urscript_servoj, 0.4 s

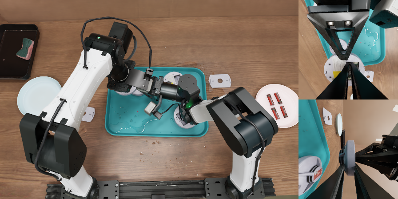R joints 28 121 46 71 -45 -99, 354 77 133, 29 96 -5, -8 7 99, 23. L joints -19 108 95 -72 8 88, 348 106 153, 3 -17 -99, -96 28 -8, 7. Camera 63 35 809, 33 0 -94, -3 -100 -1
servoj([0.4912, 2.1098, 0.7952, 1.2422, -0.7831, -1.7202]) # right
rq_move(193) # right
servoj([-0.3359, 1.8935, 1.6568, -1.2504, 0.1427, 1.5285]) # left
rq_move(237) # left

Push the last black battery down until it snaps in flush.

servoj([0.4915, 2.0873, 0.8038, 1.2381, -0.7838, -1.7227]) # right
rq_move(255) # right
servoj([-0.3330, 1.7836, 1.6431, -1.2437, 0.1266, 1.5246]) # left
rq_move(238) # left
